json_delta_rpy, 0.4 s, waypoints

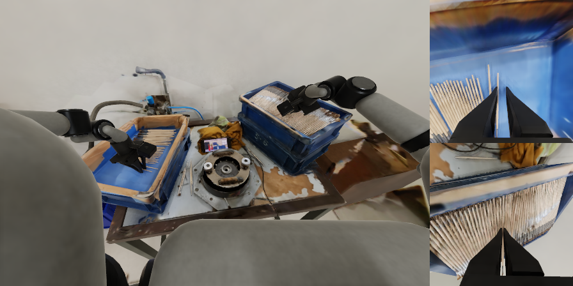R 599 -256 254, 47 3 -88, 78 44 44, 3. L 381 329 149, -17 -25 -95, -95 28 9, 16. Base. Camera 66 60 607, 70 1 -71, 1 -100 0

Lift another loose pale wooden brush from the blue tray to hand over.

{"right": {"position": {"x": 0.1, "y": 0.1, "z": 0.0}, "rotation": {"roll": 0.0, "pitch": 0.0, "yaw": -0.1}, "grip": 0.00}, "left": {"position": {"x": -9.4, "y": 3.4, "z": 4.5}, "rotation": {"roll": -0.1, "pitch": 1.0, "yaw": -1.1}, "grip": 0.18}}
